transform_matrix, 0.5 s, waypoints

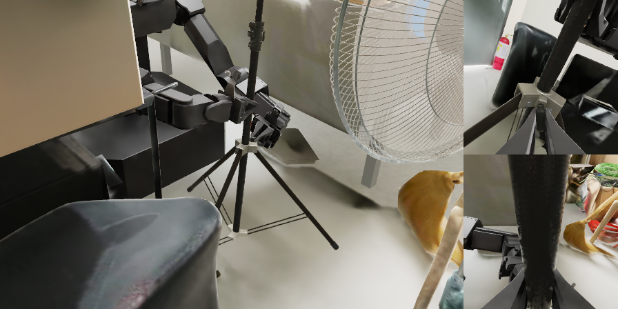R 622 -31 -191, 9 96 -25, 100 -8 3, 21. L 608 -11 -325, 32 -94 14, -89 -25 39, 10. Camera 1401 -813 394, -61 55 -56, 67 74 0
right matrix: -0.012 0.996 0.089 0.622 0.249 -0.084 0.965 -0.031 0.968 0.033 -0.247 -0.191; gripper: 0.021
left matrix: 0.336 -0.886 0.321 0.608 0.248 -0.245 -0.937 -0.011 0.909 0.394 0.138 -0.325; gripper: 0.010

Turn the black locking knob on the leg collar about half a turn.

right matrix: -0.013 0.996 0.084 0.622 0.246 -0.079 0.966 -0.032 0.969 0.033 -0.244 -0.191; gripper: 0.000
left matrix: -0.325 -0.894 0.308 0.607 0.027 -0.335 -0.942 -0.012 0.946 -0.297 0.133 -0.324; gripper: 0.000
